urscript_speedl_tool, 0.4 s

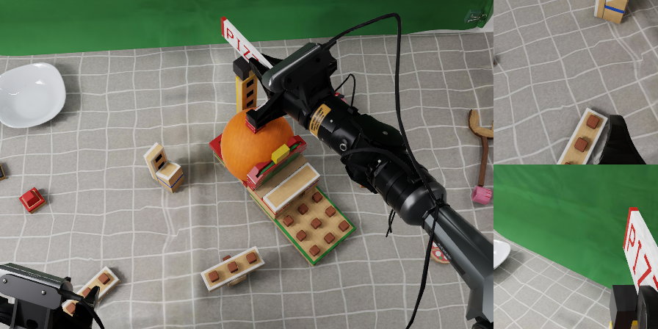R 18 696 439, -62 26 74, 77 0 64, 6. L -218 756 133, 19 71 68, 96 1 -28, 34. Camera 929, 0 92 38, 100 0 0

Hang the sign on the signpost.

speedl(in_tool([-0.012, 0.001, 0.003, 0.00, 0.00, 0.00]), a=5) # right
rq_move(255) # right
speedl(in_tool([0.000, 0.000, 0.000, 0.00, 0.00, 0.00]), a=5) # left
rq_move(172) # left
